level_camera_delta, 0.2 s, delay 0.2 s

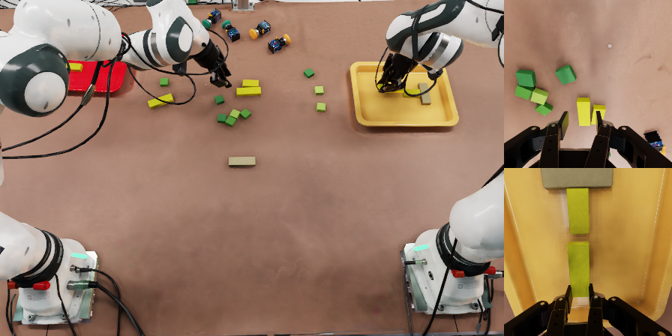R 426 972 736, -22 97 0, -3 0 -100, 27. L -90 938 743, 42 91 2, -5 0 100, 44. Camera 1016, -1 91 41, 100 1 0

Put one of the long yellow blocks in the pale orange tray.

R500498499500500500473 L505495499499500498499
